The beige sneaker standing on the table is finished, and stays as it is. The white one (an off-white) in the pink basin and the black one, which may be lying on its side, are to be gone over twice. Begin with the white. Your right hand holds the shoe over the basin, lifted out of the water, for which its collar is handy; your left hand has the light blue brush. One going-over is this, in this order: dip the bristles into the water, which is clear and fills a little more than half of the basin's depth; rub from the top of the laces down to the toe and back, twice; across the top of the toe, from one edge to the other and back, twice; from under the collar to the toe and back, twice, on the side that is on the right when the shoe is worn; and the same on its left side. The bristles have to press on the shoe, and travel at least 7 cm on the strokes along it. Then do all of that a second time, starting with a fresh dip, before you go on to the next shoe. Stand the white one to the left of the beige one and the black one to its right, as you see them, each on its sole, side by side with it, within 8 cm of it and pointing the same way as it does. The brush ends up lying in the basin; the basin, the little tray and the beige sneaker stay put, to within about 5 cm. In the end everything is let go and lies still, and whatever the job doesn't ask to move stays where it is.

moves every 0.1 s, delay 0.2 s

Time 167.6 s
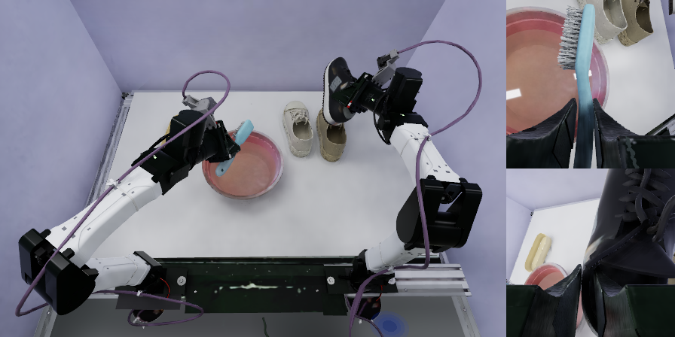C560 R563644404454527584578557524011 L485654361550550571584452475016

R561566507488506471491 L506526517512505525490
R552578504483503474491 L504520518511504522490
R539581499480500480491 L503516516510503518490
R530577496481498484491 L503515515509502514490
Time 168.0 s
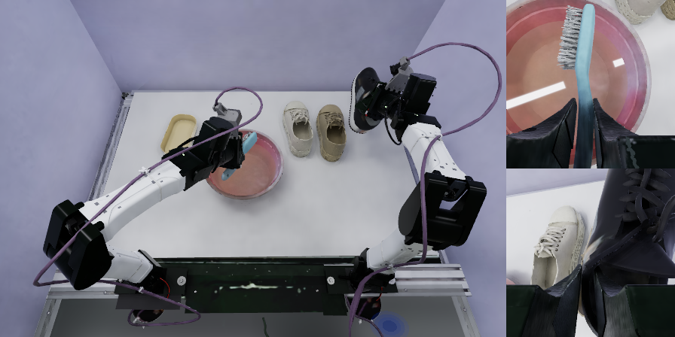C560 R583657405475544586593534510011 L488668364539561569592480466016

R520565497486497489491 L503521512508501509490
R514557499491497492491 L503529509506500505490
R509548501496497495491 L502540506505500503490
R506546501498497496491 L500552501503499503490
